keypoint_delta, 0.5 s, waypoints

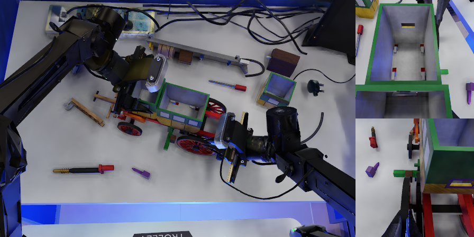R 117 767 254, -84 49 23, 27 0 96, 8. L -15 717 348, 69 70 -20, -28 0 -96, 70. Camera 856, 5 92 38, 100 -6 0

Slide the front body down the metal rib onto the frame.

R500500500502500508497500492 L501516501510501538487501459
